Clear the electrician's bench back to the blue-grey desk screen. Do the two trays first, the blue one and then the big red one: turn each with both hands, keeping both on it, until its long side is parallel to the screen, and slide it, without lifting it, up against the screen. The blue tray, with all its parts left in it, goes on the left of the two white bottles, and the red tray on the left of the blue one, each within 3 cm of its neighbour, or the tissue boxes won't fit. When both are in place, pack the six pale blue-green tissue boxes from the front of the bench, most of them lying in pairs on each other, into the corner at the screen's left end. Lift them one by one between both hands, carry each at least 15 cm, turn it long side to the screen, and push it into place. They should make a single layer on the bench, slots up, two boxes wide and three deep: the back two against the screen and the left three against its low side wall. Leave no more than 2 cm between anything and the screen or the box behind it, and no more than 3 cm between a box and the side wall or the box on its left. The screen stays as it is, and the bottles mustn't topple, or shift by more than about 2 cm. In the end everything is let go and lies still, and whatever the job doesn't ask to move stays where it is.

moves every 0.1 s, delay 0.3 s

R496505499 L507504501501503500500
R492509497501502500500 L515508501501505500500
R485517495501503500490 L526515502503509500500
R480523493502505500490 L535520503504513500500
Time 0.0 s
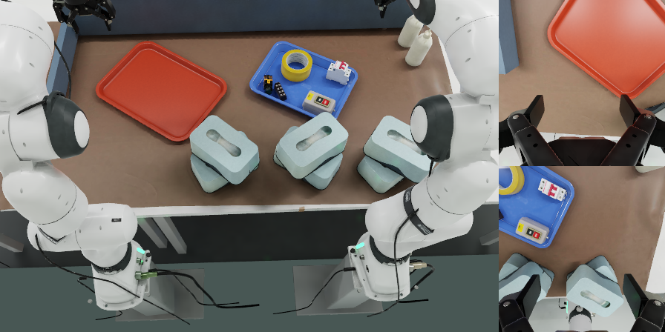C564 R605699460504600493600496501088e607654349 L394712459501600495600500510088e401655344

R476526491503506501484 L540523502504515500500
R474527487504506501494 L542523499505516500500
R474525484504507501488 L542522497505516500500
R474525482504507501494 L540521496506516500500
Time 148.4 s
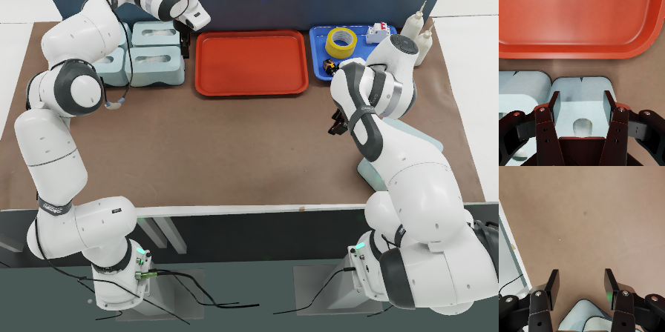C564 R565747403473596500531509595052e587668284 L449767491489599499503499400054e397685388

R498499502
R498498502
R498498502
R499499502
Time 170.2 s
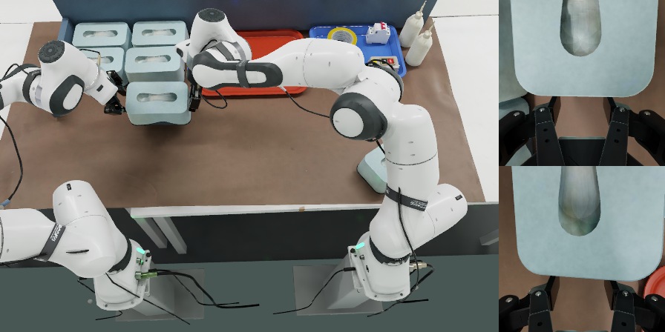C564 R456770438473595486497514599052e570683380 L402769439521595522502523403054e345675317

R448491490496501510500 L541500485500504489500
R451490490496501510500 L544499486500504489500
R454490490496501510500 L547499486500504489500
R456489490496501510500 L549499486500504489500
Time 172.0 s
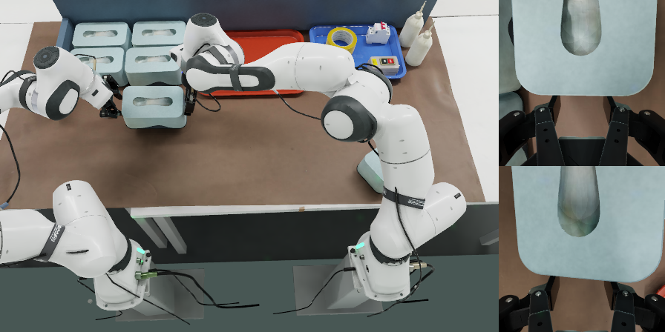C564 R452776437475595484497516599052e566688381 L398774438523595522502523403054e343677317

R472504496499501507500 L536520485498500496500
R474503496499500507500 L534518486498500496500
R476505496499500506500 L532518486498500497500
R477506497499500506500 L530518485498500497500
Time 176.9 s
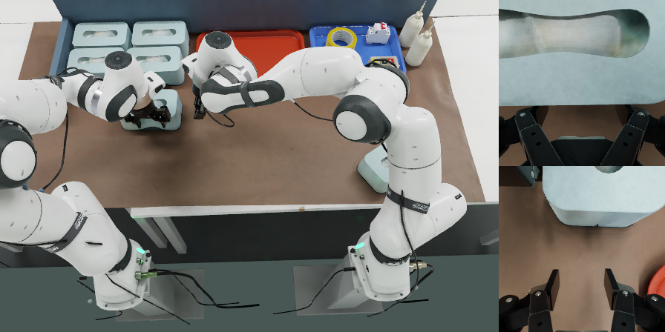C564 R459780438471596499497500600052e572679377 L423784427503600504600497499080e382655331

L492516522500497502500
L491515519500497502500
L490515514499497503500
L490515511499496504500
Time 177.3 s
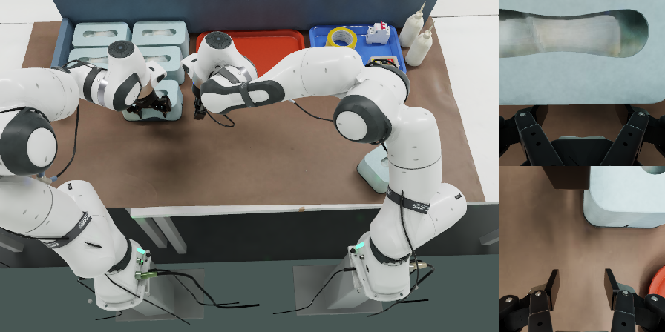C564 R459780438471596499497500600052e572679377 L423784436502600505600498500080e389655338

L490515510499496503500
L490515510499496503500
L489515510499496503500
L488515511499496503500
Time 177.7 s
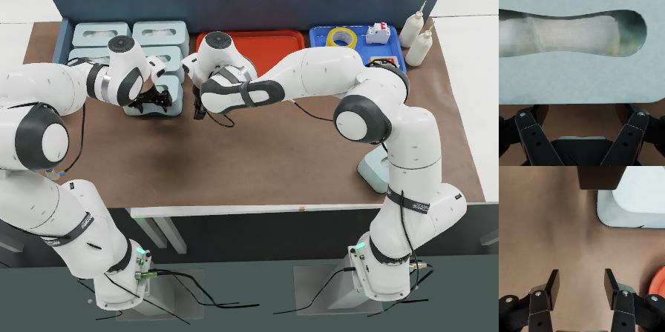C564 R459780438471596499497500600052e572679377 L423784440503600506600497500080e394655340

L488514510500497504500
L487513510500497504500
L487511510501497504500
L487510510501497504500
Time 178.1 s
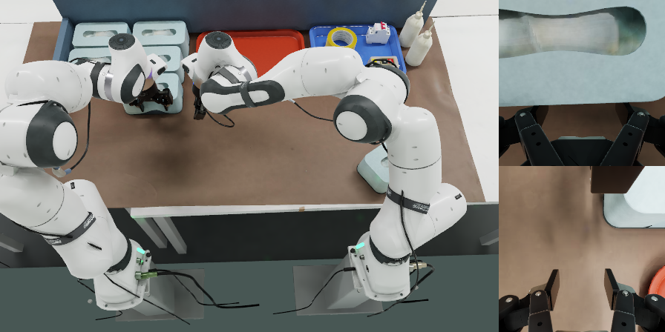C564 R459780438471596499497500600052e572679377 L423784442504600505600496501080e397655342

L487510510501497504500
L487510510501497504500
L487510510501497504500
L487510510501497504500
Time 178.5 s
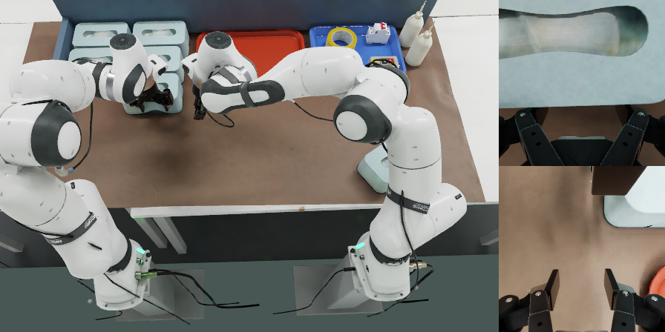C564 R459780437471596499497500600052e572679377 L423785442503600504600497501080e398655342

L487510510501497504500
R508498500 L488509507501497504500
R517496498500499500500 L488508503501497504500
R531492496500497500500 L490506498501497504500
R544488493500496500500 L492504493501497503500
R551486490500496499500 L494503489501497502500
R555484486501497499500 L500501485501497501500
R555484482501497499500 L506500481500498499500
R556485480501496500500 L514500478500498499493
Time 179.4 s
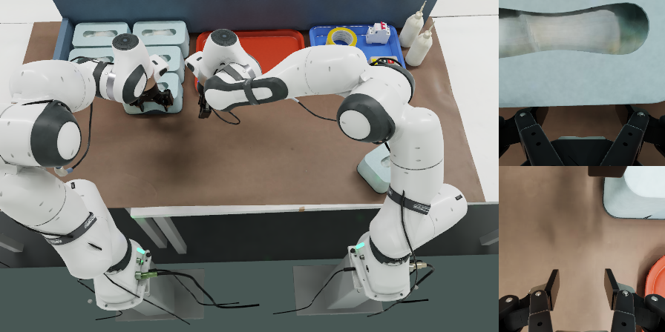C564 R466779439472596497493501600052e575675375 L423784442500600505600500499080e397655342

R557485481501496500500 L519500477499499498493
R558486482501496500500 L520502475499499499493
R558487484502496499500 L520503475498500499494
R558487483502496499500 L520503475498500500494
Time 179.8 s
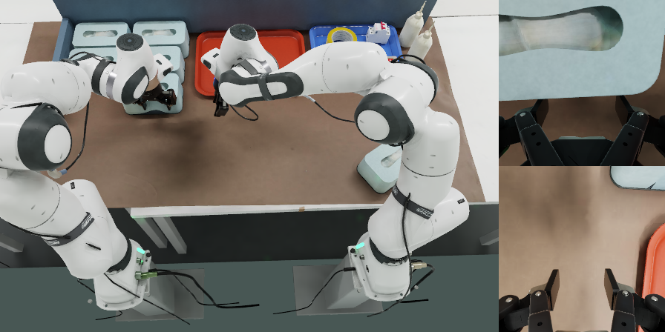C564 R478775437472596496490501599052e582669370 L427781441499600508600501496076e394655340

R557488483502497499500 L519503475498500500494
R558488482502497498500 L520503475498500500495
R559488482502496498500 L520503475498500500495
R558488482502496498500 L520504475498500500495
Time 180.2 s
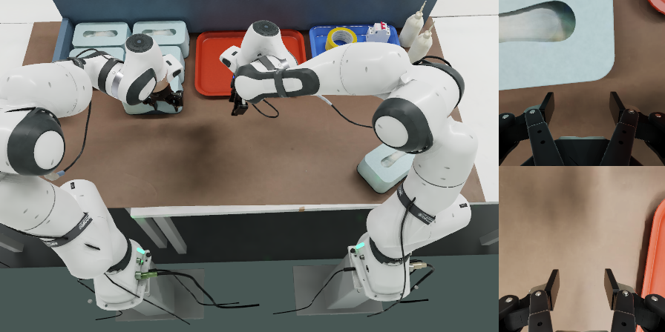C564 R492771435472596494485501599052e589662363 L435778439500600509600500491067e392655339

R558488483502496498500 L521504475498500500494
R559488484502497497500 L521504476498500500494e491501500
R559489484502497497500 L520503477498500500495e491501501
R560491485502497497500 L520503477498500500500
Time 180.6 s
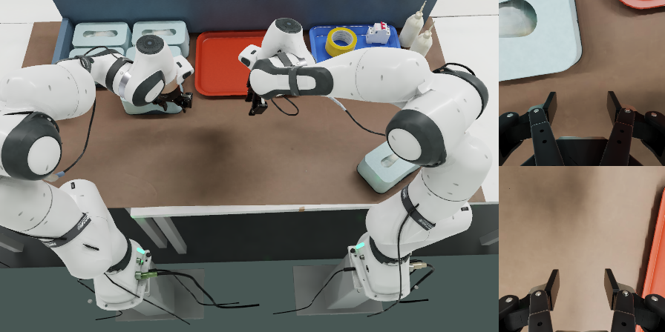C564 R506767433472596493480501598052e593657353 L444775436501599511599500486062e392655338

R560493485502497498500 L519502479498500500500
R561497485502497498500 L518501481498500500495
R561499485502498498500 L519501482498500501495
R560501485502498497500 L520500482498500501495
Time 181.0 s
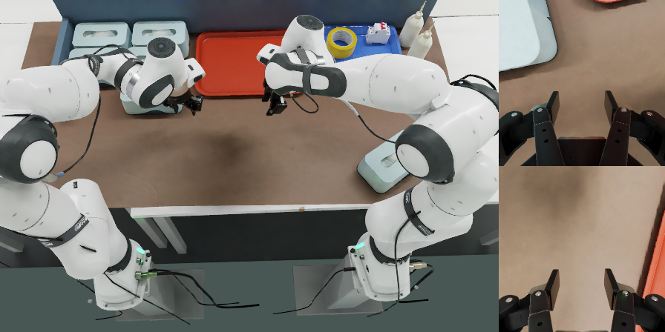C564 R520764430473596492476501597052e596654343 L452773432502599512598500481057e391655337

R560501485502498497500 L521500482498500501500
R560501485502497498500 L521501483498500501500
R559501485501497498500 L520501483498499501500
R559501485501497498500 L520502483498499501500
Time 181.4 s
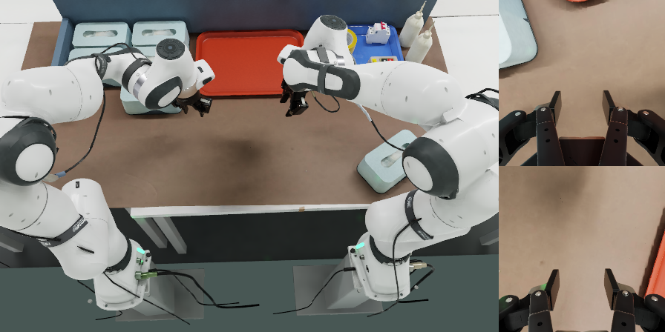C564 R534763429474596491472501596052e598652335 L460771430504599512597499476052e391655338

R558500485501498498500 L520502483498499501500
R557501485502498498500 L521503483498499501500
R558501484502497498500 L521503484497499502500
R558501483502497498500 L521503484497499502500
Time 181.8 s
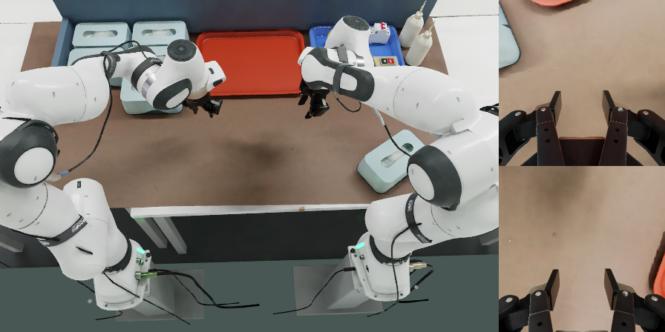C564 R549763427475596490467501594052e600652328 L469767427505599514596499471052e392654338

R559501483502497497500 L522504485497499502500e513500506
R560501484502497497500 L523505486497499502500
R561501484502497496500 L523507487497499502500
R562502483501496495500 L521507489498499502500
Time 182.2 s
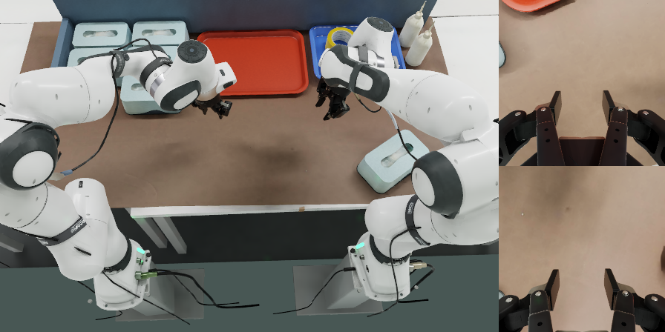C564 R565763425474596489463500593052e602652323 L478763424506599515594499465052e393654338

R563503483501496494500 L520508490498499502500
R562503483501496494500 L515511492497497503500
R562503483501496494500 L511513494497497503500
R562503482501496494500 L505515496497496503500
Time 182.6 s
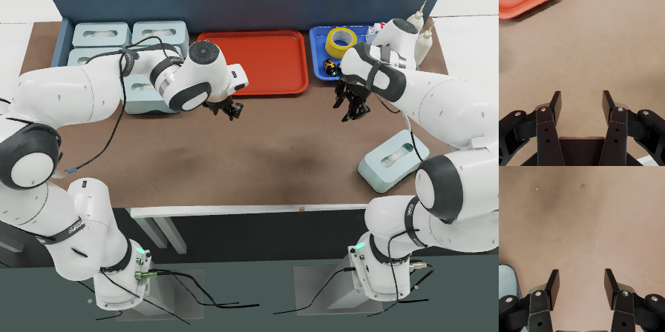C564 R577763423473596489460499592052e603652320 L485760421508599515592499460052e394654339

R562502482501496494500 L500517498497495503500
R561502481501496494500 L497518498497495503500
R560502481501496495500e503502485 L496518498497495503500
R560502481501496495500e504502486 L496518498497495503500
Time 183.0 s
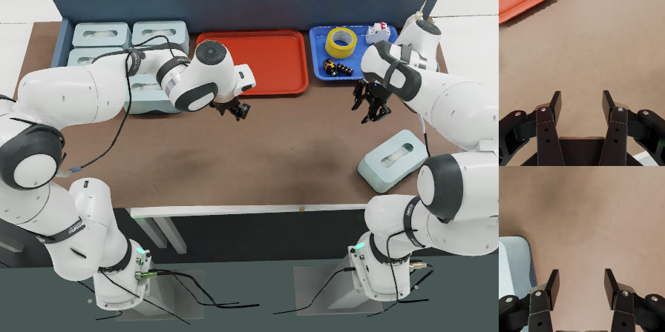C564 R592763421474596489456499590052e604652318 L490759419509598515591498458052e396654339

R559502481501496495500 L496518498497495503500
R558502481500496495500 L496516499498496503500
R557502481500496494500 L497512501499496503500
R557501481500495494500 L498507502499497501500
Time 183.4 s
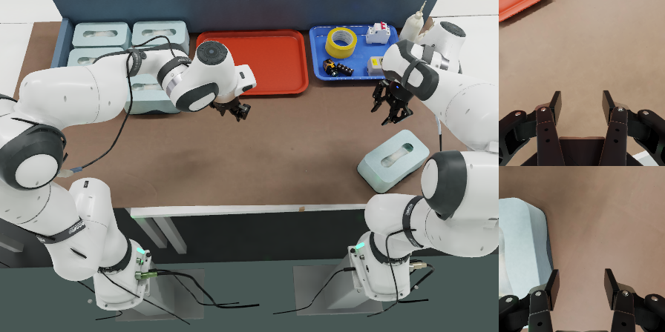C564 R607763420475596489453498588052e606652317 L490759419508599514591498459052e397654339

R558501483500495495500 L499501502
R556501484499495495500 L500497502
R552502486499496495500 L500496501
R544503488498497495500 L500497499
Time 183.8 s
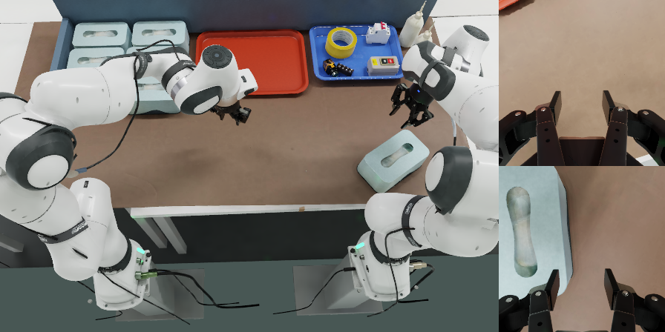C564 R622763417476597489449497586052e607652316 L489764418504599513593501462052e401654339

R538506490498497495500 L500498498
R534509492497497495500 L500499497
R531510493497497495500 L500499497
R529511494497498496500e509499512 L500499497
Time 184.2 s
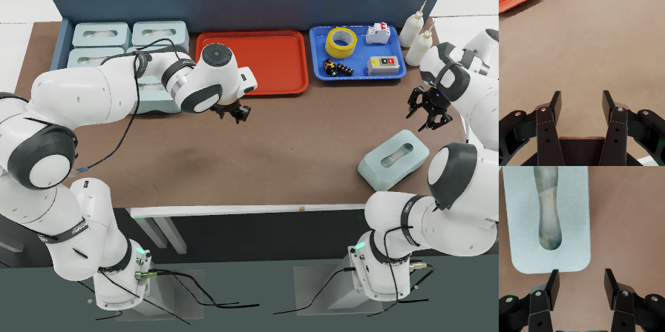C564 R633763414477597490446496584052e608652316 L489763419505599513593501463052e401654339

R527511495497498496500e510499511 L500499497
R525510497497498496500 L500499497
R522509498498498495500 L500499497
R521509499498498495500 L500499497
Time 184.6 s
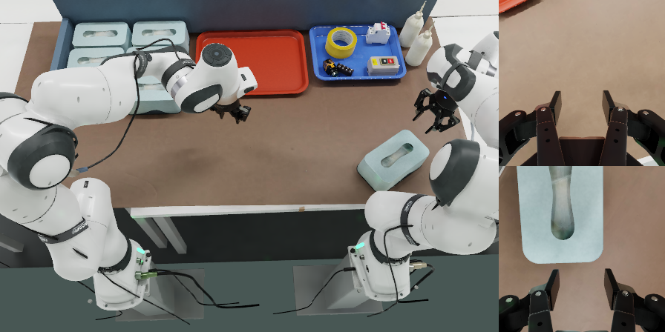C564 R638764412478597490445496583052e609652317 L489763419505599513593501463052e401654339

R521510499498498495500 L500499497
R519509500498498495500 L500500497
R518509500498499495500 L499501497
R516508500498499494500 L499502498
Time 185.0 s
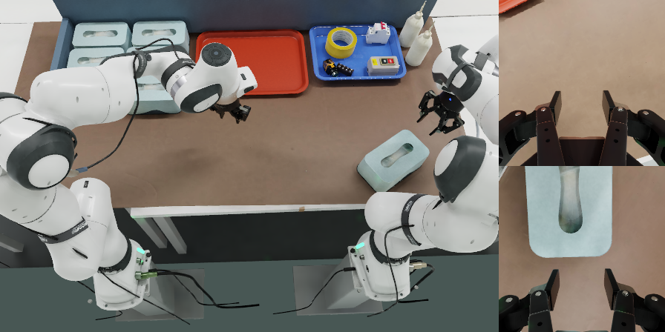C564 R642765412477597489444496583052e611652318 L489763419505599513593500463052e401654339

R515507500498499494500 L499502498
R514507500498499494500
R514507501498499495500
R511506501499500496500
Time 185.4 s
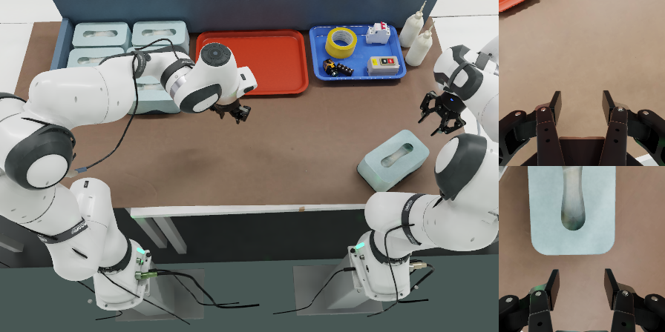C564 R643765411477597489444496583052e611652319 L489763419506599513593500463052e400654339

R508505501499500497500
R505502500
R503500499
hold
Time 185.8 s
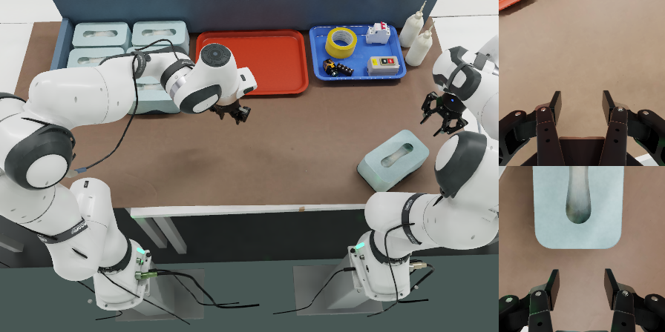C564 R645767412481597487442499582052e611652320 L489763418505599513593500463052e400654339

hold
hold
hold
hold
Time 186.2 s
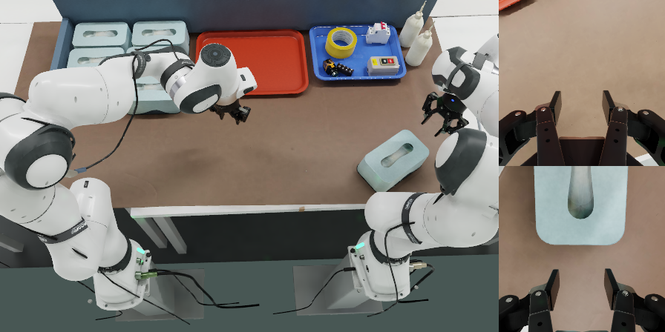C564 R646767412482597487442500582052e612652321 L489763418506599513593500463052e400654339

R498499499
R498499499
R498499499
R498499499
R498499499
R498499499
R498499499
R498499499
R498499499
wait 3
L500499501e500500500
L503497501e500500501
L507493502501501499500e499500502
L513489502501502497500e498501504
R499500498 L518483504501502496500e497501505
R499501498 L522478505501503495500e497502508
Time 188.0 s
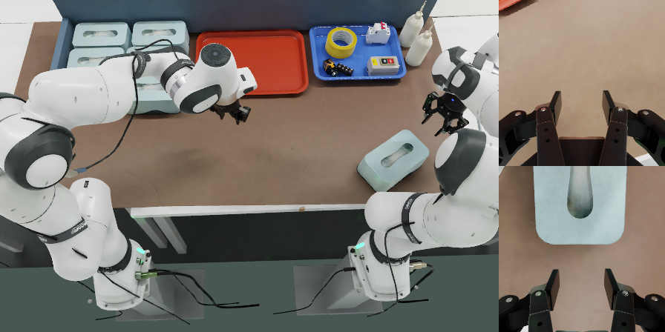C564 R646767412482598487443500582052e612652321 L490763418506599513593499462052e400654339

L526474506501503494500e497502510
L530471506501503494500e497503512
L534469505500504493500e498504514
L536468505500504493500e499504516
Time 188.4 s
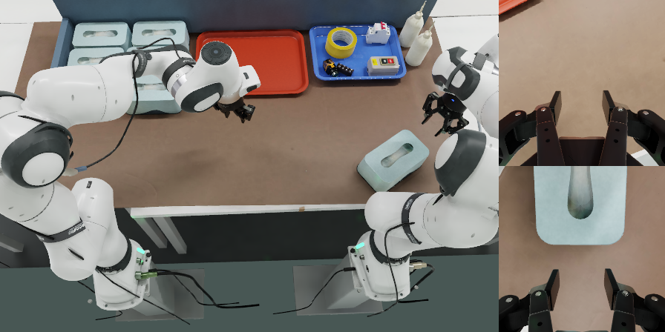C564 R646767412482598487443500582052e611652320 L495759418511599513591495460052e399655341

L538468504499504492500e501505518
L539468503498504492500e502506520
L541469501498505492500e504507522
L543470500497505492500e506508524
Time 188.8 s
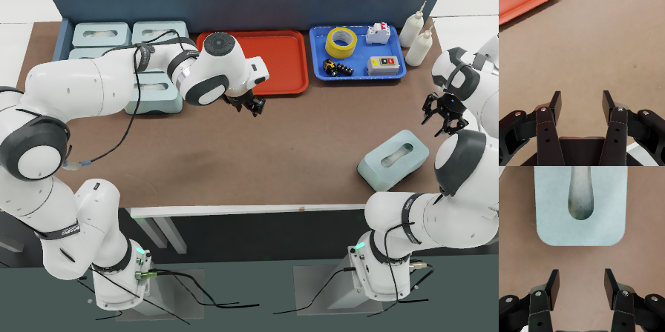C564 R646767412482598487443500582052e611652320 L505752419519597513589488456052e398656345

L544473498496506492500e509510526
L545476497495506493500e512511527
L546480496495506494500e516512528
L548485494494506495500e521514528
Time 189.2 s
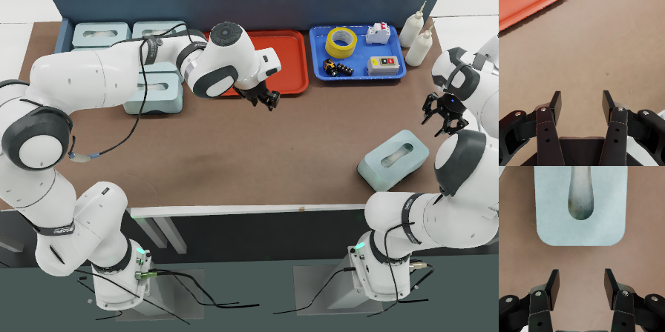C564 R646767412482598487443500582052e611652320 L517745419528595511585480452052e399658351

L549489492494506496500e525515527
L550494491494506497500e529516526
L550498489494507497500e533517524
L551502488494507498500e536518522
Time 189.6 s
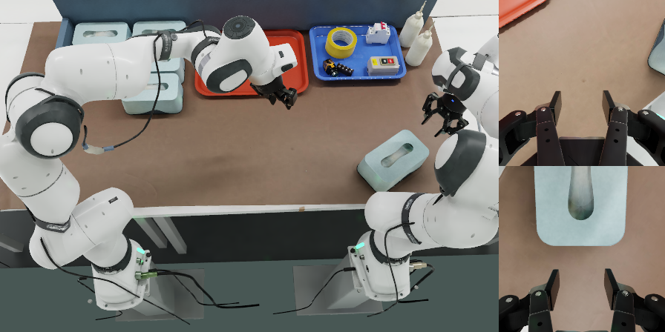C564 R646767412482598487443500582052e611652320 L530742418535594506581473448052e404661358

L551506486495507499500e540519519
L552510484496507501500e544520515
L552512481497507502500e546520510
L552513479498507502500e548520505
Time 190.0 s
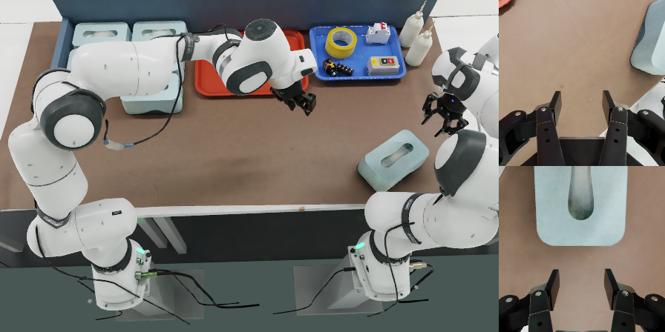C564 R646767412482598487443500582052e611652320 L544745413537593500577469444052e413665364

L551513478499507502500e549520500
L549512478501507503500e548520495
L548511477502507503500e547519490
L547508476504507503500e546518486
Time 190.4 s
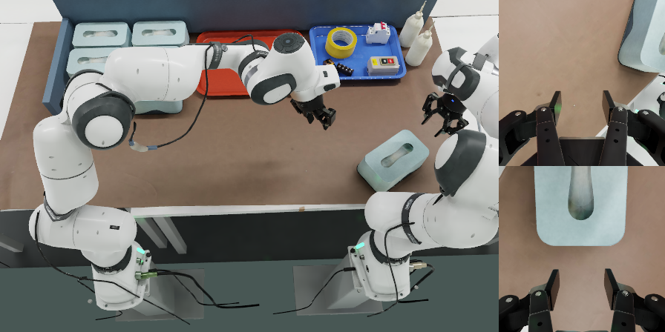C564 R646767412482598487443500582052e611652320 L559753406534594496573470439052e426670366

L545506476505507502500e544518483
L543503475505507502500e541517480
L540500476506507502500e538516478
L538497477506507502500e534515476
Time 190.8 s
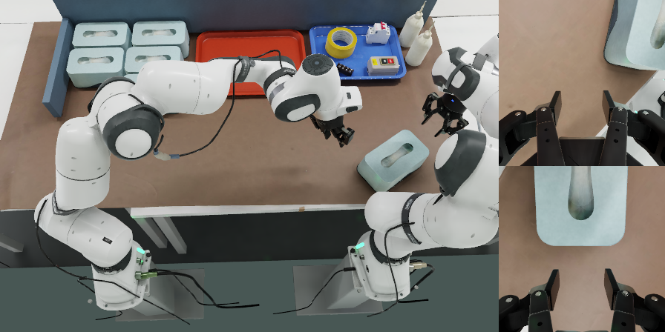C564 R646767412482598487443500582052e611652320 L571762396530595496569475432052e440675364

L536494478506506501500e531514476
L533491479506506501500e527512476
L531489481506505500500e523511477
L527486483506504500500e520510479
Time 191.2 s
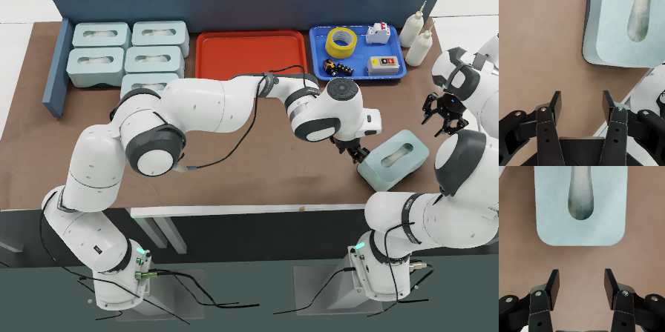C564 R646767412482598487443500582052e611652320 L581767386526596500564483425052e451679357

L524485486505503499500e516508482
L521484490504503499500e513507485
L517484495503502499500e510506489
L513484500e507505493
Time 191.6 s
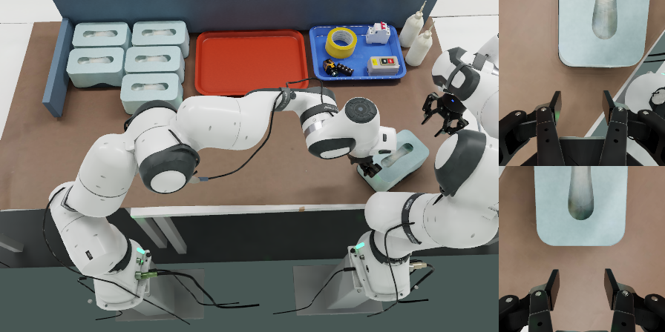C564 R646767412482598487443500582052e611652320 L589769377525597505559489420052e457682351

L510484503e504503496
L507484506
L506484507
L506484506
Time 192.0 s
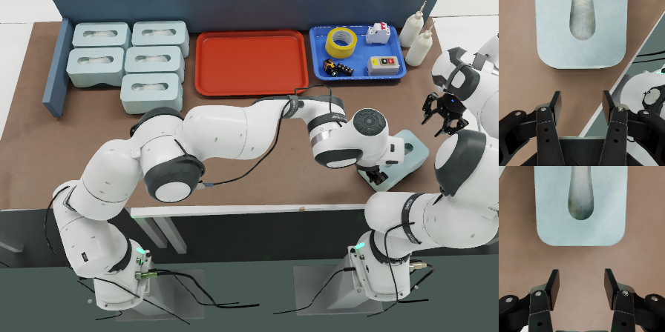C564 R646767412482598487443500582052e611652320 L592769373525596508556492418052e460683347

L506484505
L506486504
L504490503
L502496501
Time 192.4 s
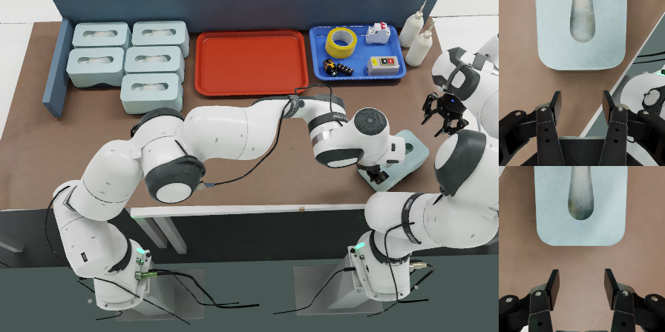C564 R646767412482598487443500582052e611652320 L593768374525596508556492418052e461683347

hold
L500503500
L500502500
hold
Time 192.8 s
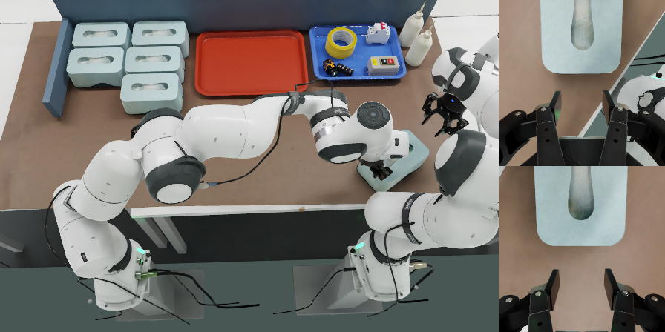C564 R646767412482598487443500582052e611652320 L594765375526596508557491418052e461684347

hold
hold
hold
hold
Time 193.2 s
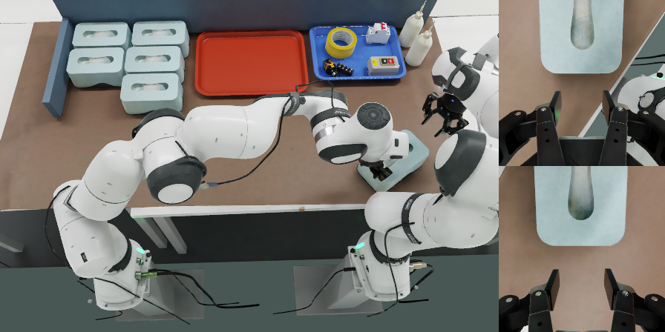C564 R646767412482598487443500582052e611652320 L594765375526596507557491418052e461684347

hold
R500507500 L499508500
R500515500 L499516500
R500527500 L499530500
R500539500 L500541500
R501549502 L499549500
R502554503 L499552500
R499551501 L501545502
R495546500 L504536504
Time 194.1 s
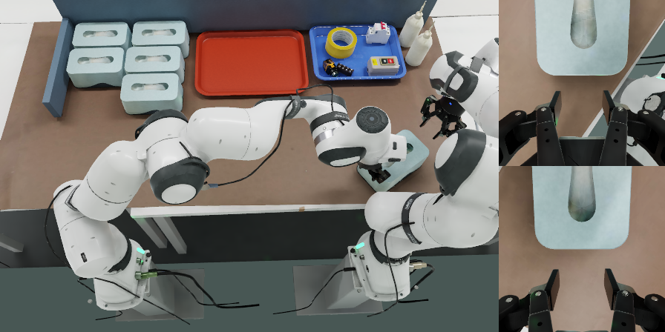C564 R646771411482598487443500582052e612652321 L595772375525597507557491418052e463686347

R489534497 L508521508
R484524495500500503500e509501506 L513509512503500498500
R481516495500500504500e509501500 L516498514504500496500
R480512495500500504500 L517494514504500495500
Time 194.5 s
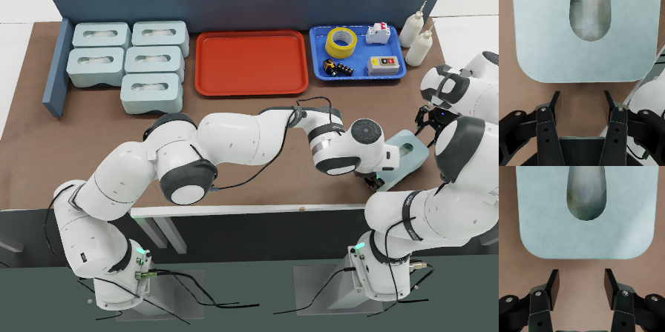C564 R646782409483598486443502582052e613652327 L595786375525597506557490418052e466691349

R481510493499501504500 L517492515504500495500
R478509488497501504500 L519490517505500494500
R472508484496500505500 L523485521506500492500
R467507480495500506500 L527480524506499491500
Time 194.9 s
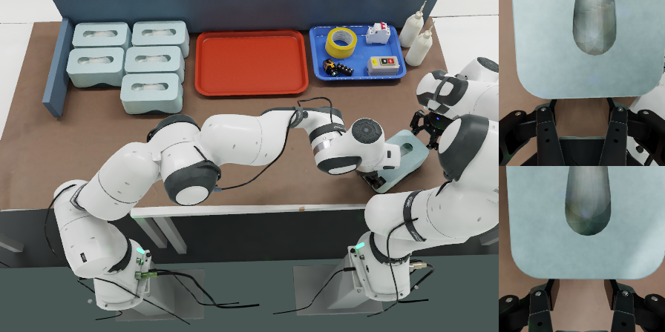C564 R643786408481597485442502581052e615652328 L597787377526596506557490418052e467694349

R464498479494499506500 L528470526507499490500
R462490477494499507500 L530460527507499489500
R462477478494499507500e503502463 L529449526507500489500
R461467476493499507500e503504456 L528439524507500489500
R453467475493500507500 L520438524506501489500
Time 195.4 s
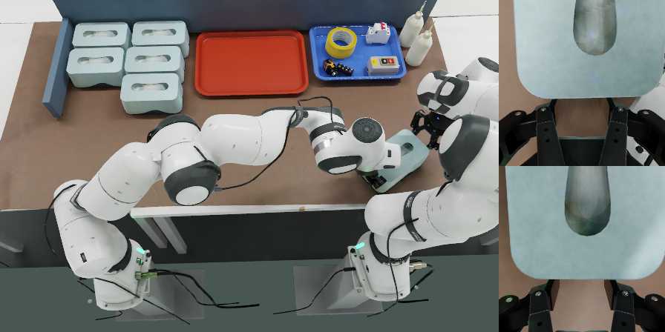C564 R643785408481597486443501582052e615652327 L597786378526596506557490419052e467694349

R445471475493500507500 L511441524506501490500
R432484475492501507500 L498453525505502490500
R424496474491502507500 L489464525504503489500
R429505473490501507500 L495472523504503488500
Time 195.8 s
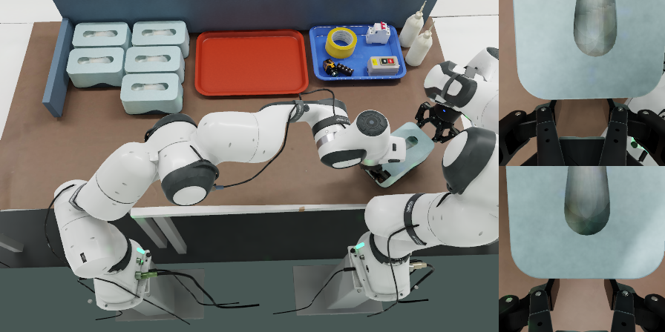C564 R643775409481597487443500582052e615652320 L598777379526596508557491419052e466691349

R435510471490501507500 L502475521504503487500
R436511470491501508500 L503476519504503487500
R435511470491501508500 L502476519504503487500
R433510471492501509500 L500475519504503488500
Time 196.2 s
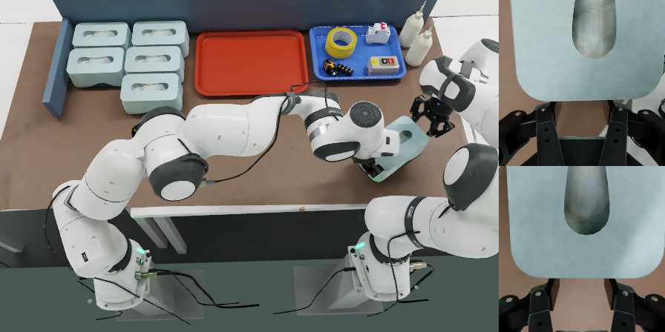C564 R636769411482598488444500583052e614653315 L590773381524597508556492418052e461684349

R433509472493501509500 L500474520504503488500
R438508472493501509500 L505473519504502488500
R441508472493501509500 L509473518504502487500
R443509472493500509500 L511474518504502487500
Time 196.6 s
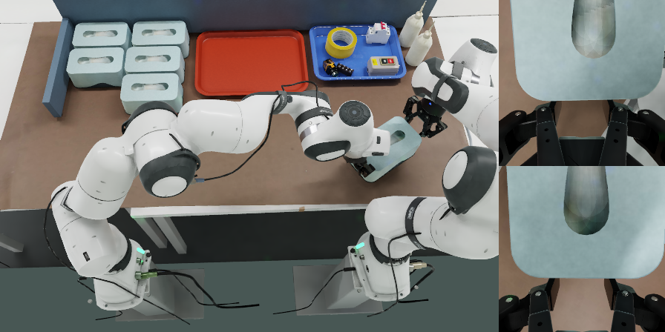C564 R631770411483598486445502584052e614653314 L585773382525597507555492417052e457680349

R443509472493500509500 L512474518504502487500
R443509473494500509500 L512474518504502488500
R443509473494500509500 L512474518504502488500
R445508473494500509500 L514474517504502488500
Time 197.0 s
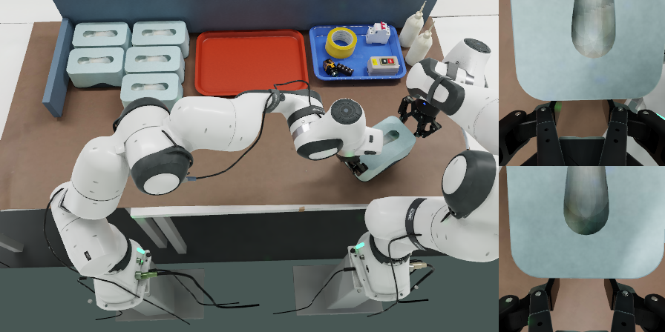C564 R628770410482597486446502584052e614653313 L581773382525597507554492416052e453677349

R448509473494500509500 L517475517504501487500
R450509473494499509500 L520475517504501487500
R452509473494499508500 L522475516504501487500
R453509473494499508500 L523475516504501487500
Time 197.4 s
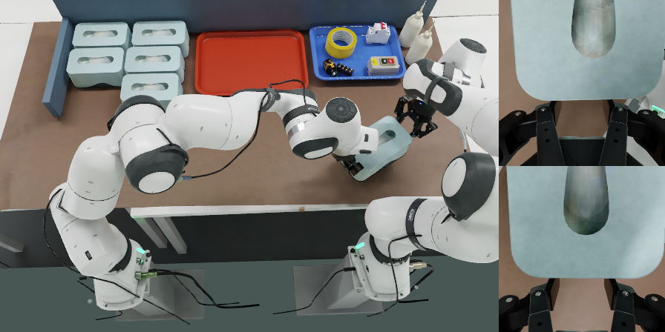C564 R625770410482597486447502585052e614653313 L578772382525597506553492416052e451675349

R453508473494499508500 L523475517504501488500
R454508473494499508500 L523475517504501488500
R454509473494499508500 L523475517504501488500
R454509473494499508500 L523475517504501488500
